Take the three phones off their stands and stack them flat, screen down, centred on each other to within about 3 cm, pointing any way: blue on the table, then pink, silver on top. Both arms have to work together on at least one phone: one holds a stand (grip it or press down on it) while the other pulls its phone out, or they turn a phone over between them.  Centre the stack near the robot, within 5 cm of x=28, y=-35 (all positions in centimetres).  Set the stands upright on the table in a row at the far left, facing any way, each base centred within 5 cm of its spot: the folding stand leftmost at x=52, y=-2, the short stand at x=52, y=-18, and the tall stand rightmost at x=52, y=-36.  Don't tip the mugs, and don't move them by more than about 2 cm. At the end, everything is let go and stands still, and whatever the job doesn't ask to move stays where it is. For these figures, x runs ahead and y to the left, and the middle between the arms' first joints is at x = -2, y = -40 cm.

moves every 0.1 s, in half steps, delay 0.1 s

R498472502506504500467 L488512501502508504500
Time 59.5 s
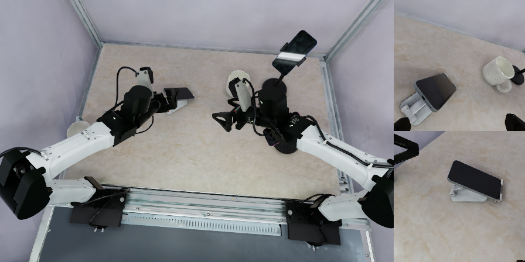C568 R521665338423545545561530573092 L473669356541547578587454482092

R494444504510508499467 L476522502507516508500
R523404512518520497480 L456540501513528513500
R549362518524532496500 L442538502521538517500
R598362523524540494500 L442528500531546516500
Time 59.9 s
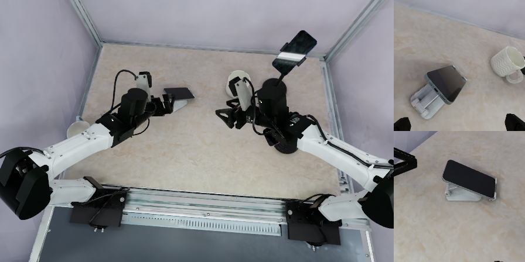C568 R523664339427548549565527571060 L468678355542552574589459479092

R636380522522546492500 L450516498539554513500
R664426524515548489500 L459516493543558513500
R677466531511550485500 L461516489545560515500
R677496529509546483500 L469518488547562515500
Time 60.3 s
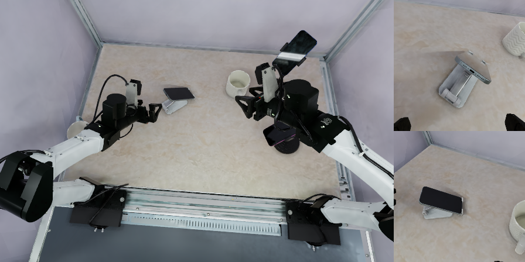C568 R541646343440542568579519558060 L455688354551551569586469460092

R670514526507544481500 L473526488547562517500
R668508528509542481500 L485538491545562517500
R664496528515542483500 L496540494545564517500
R664488524517540483500 L521536507545560513500
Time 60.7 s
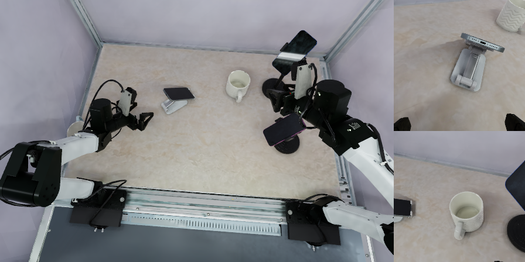C568 R568648349462544581592512537060 L447697353562547562576481438092

R662484520519540483500 L537534517543554509500
R638474518521534484500 L548522525536540503500
R613470516521528486500 L547502535534528500500
R565470509519514491500 L541482535532518498500
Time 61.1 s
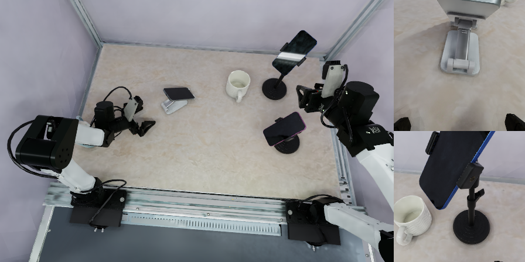C568 R593650352484543589599504516060 L450710354572547552563490423092

R530470506516506493500 L536476529526514496500
R508470503514500495500 L526476522520510497500
R502470502514500497500 L517476519516508497500
R502472502512500497500 L513478515514506497500
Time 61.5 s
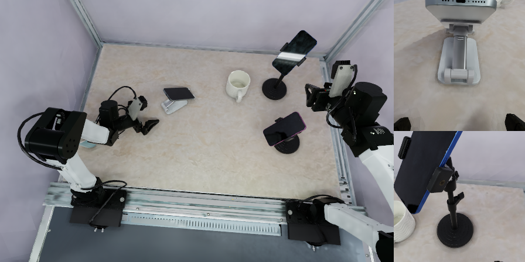C568 R599650353489542590599501512060 L453710356574543552559495420092

R502472500512500497500 L513480513512506497500
R502474500512500497500 L513480513512506497500
R502474500510500497500 L511484511510506497500
R502474500510500497500 L511484511510506497500
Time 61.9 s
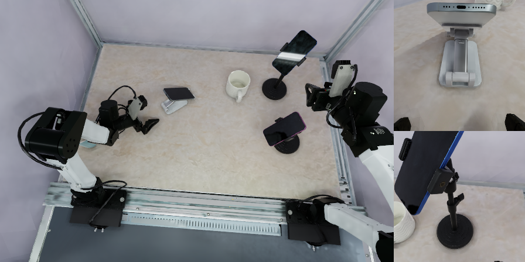C568 R599650353489541590599501512060 L453709357574542553559497419092

R502474500510500497500 L511484509508506497500
R502474500510500497500 L511484509508506497500
R502474500510500497500 L511484509508506497500
R504474500510500497500 L511484509508506497500
R502474500510500497500 L511484509508506497500
R502474500510500499500 L511484509508506497500
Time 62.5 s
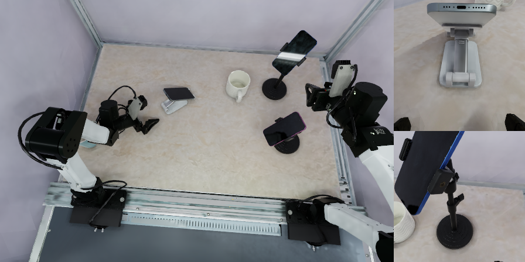C568 R599649353489541591599501512060 L453709357574542553559497419092

R502476502510500499500 L511486509508506497500
R502478502510500499500 L508490505506506500500
R502478502508500499500 L506496502
R502480500508500499500 L504498498
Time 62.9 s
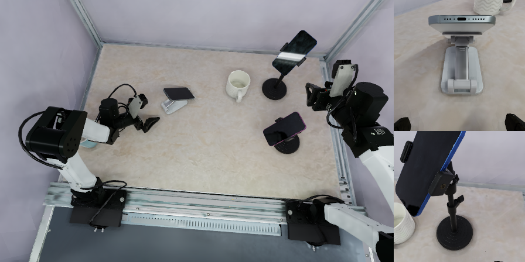C568 R599649353489540591599501512060 L454707358575540553558499418092

R502480500508500499500 L504500498
R502480500508500499500
R502482500508500499500
R502482500508500499500
R502482500508500499500
R502482500508500499500
R502484500506500500500
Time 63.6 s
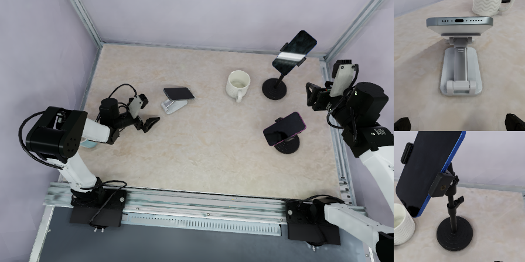C568 R599648353489540591599501512060 L455707358576539552557499418092

R502486500506500500500
R502490500
R502494502
R502496502
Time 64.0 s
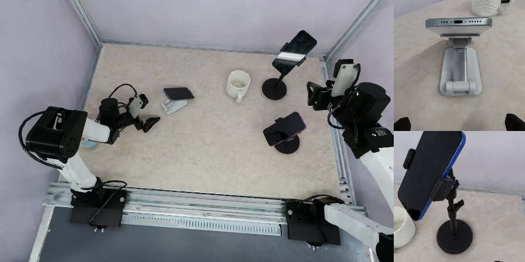C568 R599647353489538592599500512060 L455707358576539552557500418092

R500496502
R507512520504496500500 L506508504
R513528535508492501500 L513514509
R518550553510486503500 L521520513
R513568563512478505500 L521522519500500498500
R504562562515474507500 L518516521
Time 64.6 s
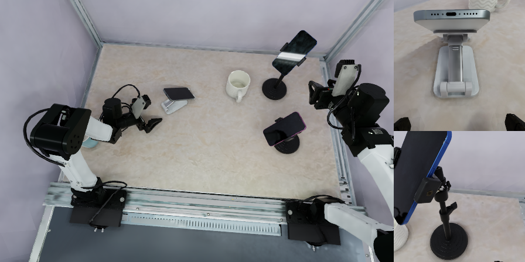C568 R603652357488536593599500512060 L458710358577540549554498416092

R498556554519470507500 L518514529504494498500
R491548549525468506500 L520512529504494500500
R489538539522470504500 L516510527504492500500
R488548533522470504500 L516508529504492500500
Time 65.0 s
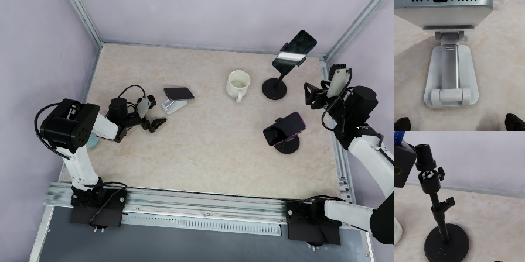C568 R606665364479532592598503521060 L462714360579540547552498415092

R490550529524470504500 L514508531504490500500
R489542521522474504500 L512506529504490500500
R491552517522472504500 L512506529504490500500
R491550515525470506500 L512506527502490500500
